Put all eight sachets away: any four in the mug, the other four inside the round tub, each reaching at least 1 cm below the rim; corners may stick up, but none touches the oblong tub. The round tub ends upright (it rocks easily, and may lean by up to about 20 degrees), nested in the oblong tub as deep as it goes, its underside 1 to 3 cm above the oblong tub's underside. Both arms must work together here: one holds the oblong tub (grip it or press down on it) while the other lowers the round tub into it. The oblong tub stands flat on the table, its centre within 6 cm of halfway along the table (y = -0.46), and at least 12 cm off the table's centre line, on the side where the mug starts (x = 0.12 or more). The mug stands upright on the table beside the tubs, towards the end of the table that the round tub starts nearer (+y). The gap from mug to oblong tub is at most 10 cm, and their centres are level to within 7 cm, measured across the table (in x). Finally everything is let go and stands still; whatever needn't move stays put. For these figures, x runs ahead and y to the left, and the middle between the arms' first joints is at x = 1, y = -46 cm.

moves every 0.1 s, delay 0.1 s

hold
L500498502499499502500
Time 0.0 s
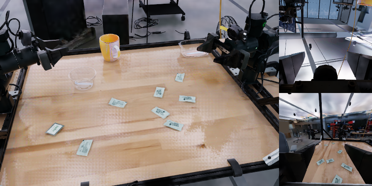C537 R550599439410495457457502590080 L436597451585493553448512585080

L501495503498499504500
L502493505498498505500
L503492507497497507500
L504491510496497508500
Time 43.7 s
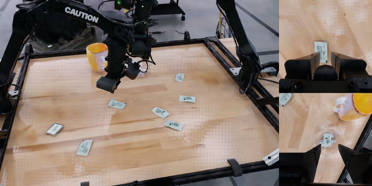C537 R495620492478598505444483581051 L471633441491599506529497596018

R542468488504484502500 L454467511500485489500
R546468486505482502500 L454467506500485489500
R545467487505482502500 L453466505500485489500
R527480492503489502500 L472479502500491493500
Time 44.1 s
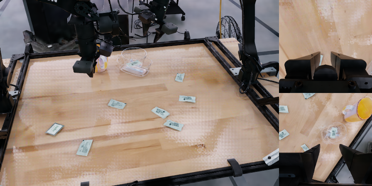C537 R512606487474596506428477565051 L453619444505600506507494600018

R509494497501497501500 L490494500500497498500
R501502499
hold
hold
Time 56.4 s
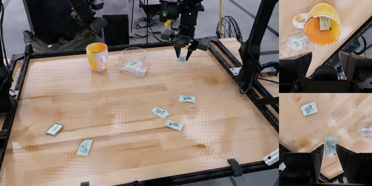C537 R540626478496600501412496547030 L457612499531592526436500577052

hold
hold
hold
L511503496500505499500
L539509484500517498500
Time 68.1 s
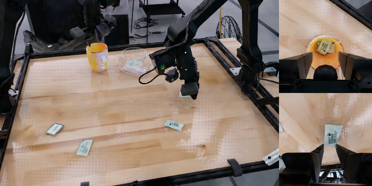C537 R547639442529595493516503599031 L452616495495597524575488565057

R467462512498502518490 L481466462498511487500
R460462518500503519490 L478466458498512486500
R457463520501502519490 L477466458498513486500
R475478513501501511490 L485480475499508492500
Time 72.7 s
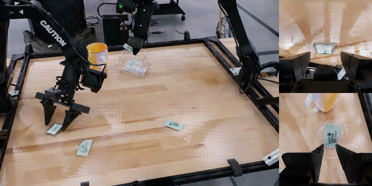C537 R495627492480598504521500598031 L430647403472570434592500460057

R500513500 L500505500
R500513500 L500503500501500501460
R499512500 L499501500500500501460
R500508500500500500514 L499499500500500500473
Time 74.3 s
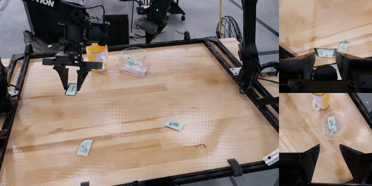C537 R513606481475597503546509588052 L447618425496589454599498486037

R509494495499503501500 L504492508502497499490
hold
hold
hold
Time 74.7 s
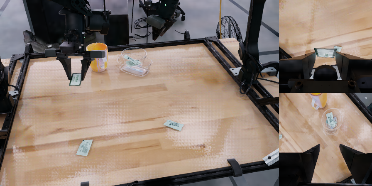C537 R515604479474597503549510587052 L448616427497589455599498489037

hold
R497504492498500498500
R491515470494499495500
R486530442490497489500
R488543416488495484500
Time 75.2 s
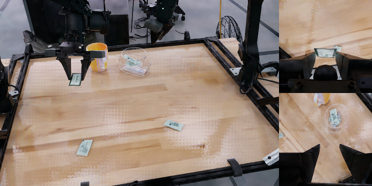C537 R512610468481598496548513587052 L448616427497589455599498489037

R498551400488496479500
R513556393490496476500
R526556397494497475500
R535551411498498477500
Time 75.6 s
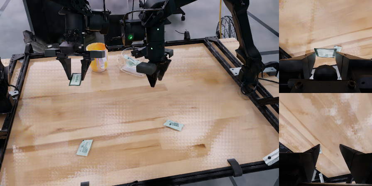C537 R516632427513598483547509588052 L448616427497589455599498489037

R536541433501499482500
R525526461502500489500
R510510485501500495500
R501501497
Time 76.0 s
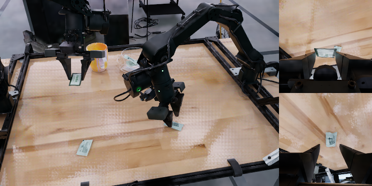C537 R526643408530594484547500588052 L448616427497589455599498489037

hold
hold
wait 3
L506502514504497499490
L521503550512487497490
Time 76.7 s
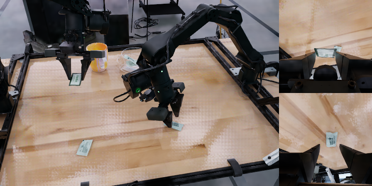C537 R526643409530594484547500588052 L448616428498590456599498490037

L532502597523475495490
L528499633530465494490
L511494646532461495490
L494490631528464497490
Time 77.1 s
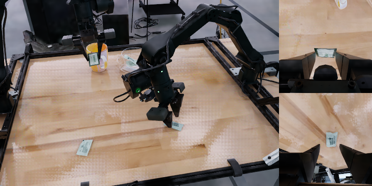C537 R526643409530594484547500588052 L458617475515599495595487529037

L487491588518475499490
L493495536508490500490
L499499507
hold
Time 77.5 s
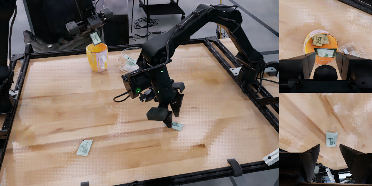C537 R526643409530594484547500588052 L455615497514598514586481546037

hold
hold
R500504500 L500506500
R500509499 L500511501
R501510500 L500514500
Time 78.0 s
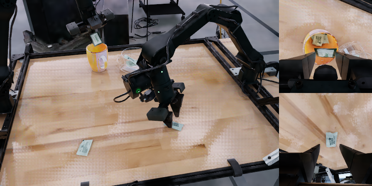C537 R526645409530594484547500588052 L455617497514598514587481546037

R500509500 L500513500
R499507500 L500513500
R500506500 L500514500
R500503500 L500514500
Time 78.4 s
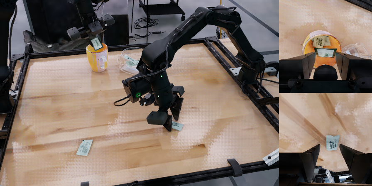C537 R526648408530594484547500588052 L455622497514598515587480546037

L500514500
R500500500500500500466 L500514500
R500500500500500500466 L500513500
R500500500500500500477 L500508500499500500514
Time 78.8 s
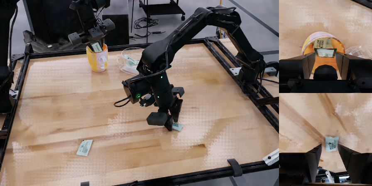C537 R526648408531594484547500588032 L455627497514598515587480546037

R501500500500500500487 L500503500500500500512
R500494500500500500487 L500498500500500500509
R501488500500500500487 L499496499
R500486500 L500494500
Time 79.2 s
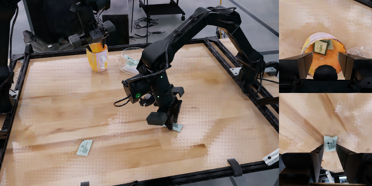C537 R526646408530594484547500588031 L455627497514598514587481546047

R498477503499504502490 L500485499
R494467505498507504490 L499476500
R484462516497511506490 L496468491500496497505
R477463525496515508490 L492467480500493495505
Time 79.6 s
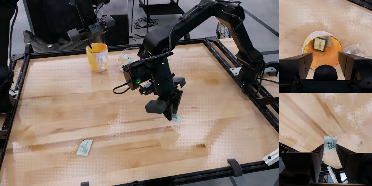C537 R524634411524595480554504584031 L454619496515598515586480547049

R471464532496516510490 L486466468499489492500
R469464535497516511490 L481467460498486491500
R482479521499510506490 L488481473498491494500
R495494508500504502490 L496495491499496498500
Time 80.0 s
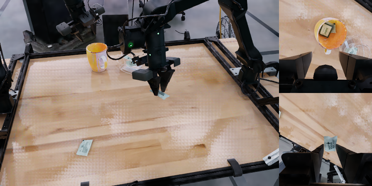C537 R512621423507596472568516571031 L449606484523596517575472560052

R501501499
hold
hold
hold
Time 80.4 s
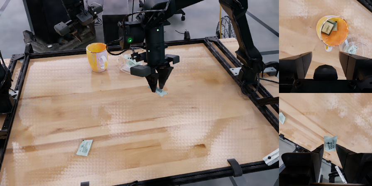C537 R513622423507596473568515571031 L449607484522596516575472560052

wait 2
R495500507
R483499524500503502490
R469499549500507504490
R461499573501509506490
R460498591502510507490
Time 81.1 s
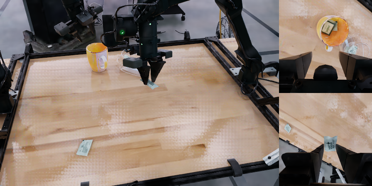C537 R502621440501596472573519566031 L449607484522596516575472560052

R467499602503511507490
R478499604503511507490
R488500595503510506490
R496500577503508504490
